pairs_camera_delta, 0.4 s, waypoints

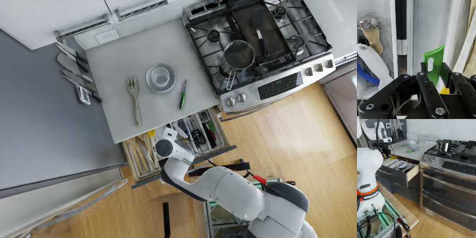R -75 148 1033, -3 7 100, -92 38 -6, 26. Camera 1017, -1 -18 -98

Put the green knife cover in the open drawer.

position x=-15 y=-16 z=+86 rotation rx=+0.9 ry=-0.5 rz=+1.4 grip=-26
